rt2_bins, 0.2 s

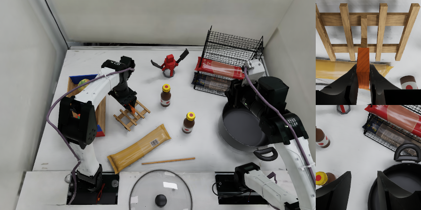R 269 -226 303, 87 25 -42, 28 -96 0, 36. L 308 164 105, 3 0 -100, 72 -70 2, 14. Camera -155 46 951, 49 -1 -87, 0 -100 1

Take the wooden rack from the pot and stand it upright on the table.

0 128 128 130 129 128 127 150 127 127 124 128 128 128 255
